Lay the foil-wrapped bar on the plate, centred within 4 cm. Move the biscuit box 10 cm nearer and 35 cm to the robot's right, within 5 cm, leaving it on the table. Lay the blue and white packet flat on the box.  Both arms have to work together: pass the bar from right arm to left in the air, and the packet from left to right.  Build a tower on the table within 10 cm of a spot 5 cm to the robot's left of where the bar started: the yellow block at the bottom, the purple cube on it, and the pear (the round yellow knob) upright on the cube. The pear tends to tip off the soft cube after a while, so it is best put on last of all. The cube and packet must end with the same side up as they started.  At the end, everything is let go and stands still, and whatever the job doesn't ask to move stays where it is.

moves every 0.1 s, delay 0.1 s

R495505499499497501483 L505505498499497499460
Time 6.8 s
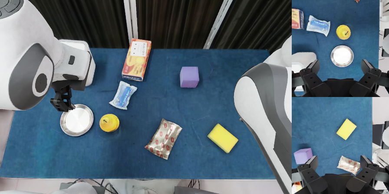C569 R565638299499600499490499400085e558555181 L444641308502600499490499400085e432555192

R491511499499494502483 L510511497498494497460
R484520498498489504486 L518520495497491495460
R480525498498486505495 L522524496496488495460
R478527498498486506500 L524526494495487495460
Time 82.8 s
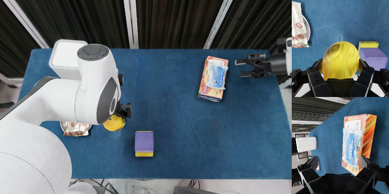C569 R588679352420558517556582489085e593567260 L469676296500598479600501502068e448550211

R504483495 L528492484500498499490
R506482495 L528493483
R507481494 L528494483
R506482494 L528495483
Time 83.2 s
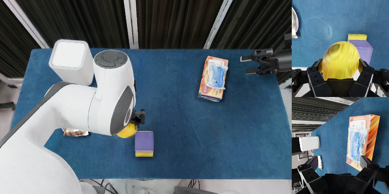C569 R589672351420558517556582489085e591564257 L480673289500598479600500504068e448551204

R506483494 L529495483
R507484495 L527496484500499499490
R505489496 L517498490
R502496498 L511506494
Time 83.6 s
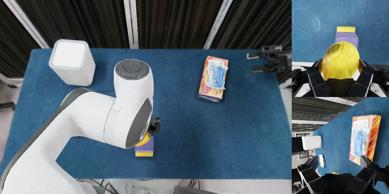C569 R592665350420558517556582489085e590562254 L491671283501598479600500504068e447552201

L509511495
L511514494500499500490
L508508496
L504507499
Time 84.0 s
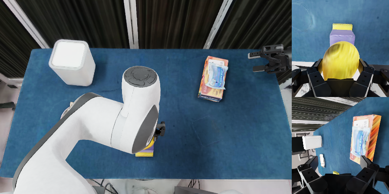C569 R592664349420557516556582489085e590562254 L495675281500598478600501505068e448552203

L502507500
L501509500e504500503
L501508500e505500502
L501508500
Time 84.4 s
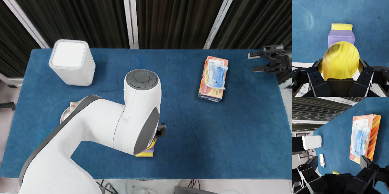C569 R592664349420558516557582489085e590562254 L495678280500598478600501506068e449551205

L501508500
L501507500
L502503500
hold
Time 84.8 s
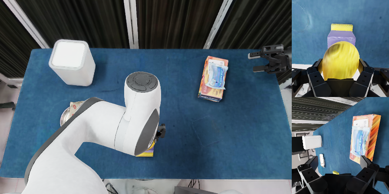C569 R592664349420558516557582489085e590562254 L495680280500598478600501506068e450551207

hold
hold
L501500501501500499517
L500499500501500499517
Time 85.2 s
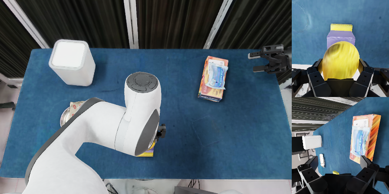C569 R592664349420558516557582489085e590562254 L496681280501598479600500506068e450551207

L500499500500500500517
L499498499500500500511
L500488500
L500477501
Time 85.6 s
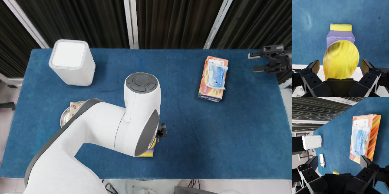C569 R592664349420558516557582489085e590562254 L496680280501598479600500506085e449551205

L500459500
L499450499
L494447499
L490450498
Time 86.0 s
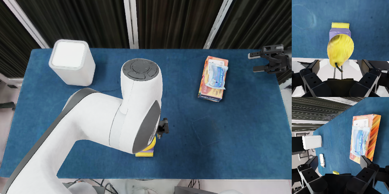C569 R592664349420558516557582489085e590562254 L496663281502598479600500506085e447555194

L480463497
L474472496
L470481496
L470482497
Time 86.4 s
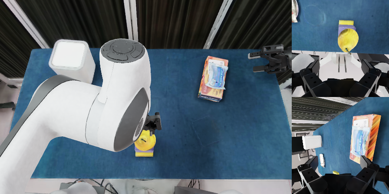C569 R592664349420558516557582489085e590562254 L488648279501598479600500506085e444560184

L470482496
L470482496
L482490497
L494497499
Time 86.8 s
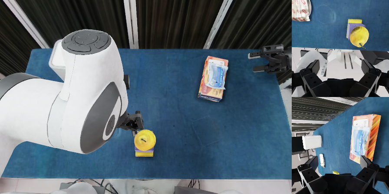C569 R592664349420558516557582489085e590562254 L476641278502598479600500506085e442564178

L501502500
hold
hold
hold
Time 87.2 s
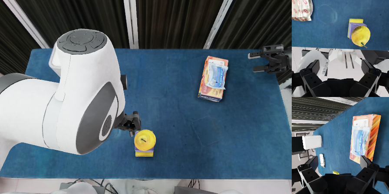C569 R592664349420558516557582489085e590562254 L476641278501598479600500506085e442565177

hold
hold
hold
hold
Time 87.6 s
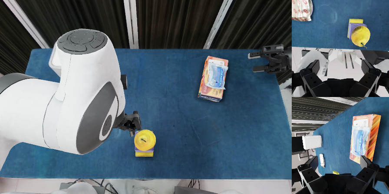C569 R592664349420558516557582489085e590562254 L476641278501598479600500506085e442565177

hold
hold
hold
hold
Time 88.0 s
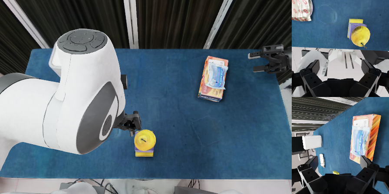C569 R592664349420558516557582489085e590562254 L476641278501598479600500506085e442565177

hold
hold
hold
hold
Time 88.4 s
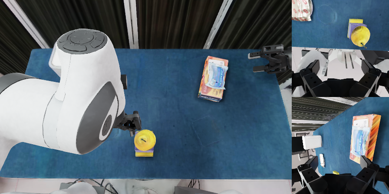C569 R592664349420558516557582489085e590562254 L476641278501598479600500506085e442565177

done
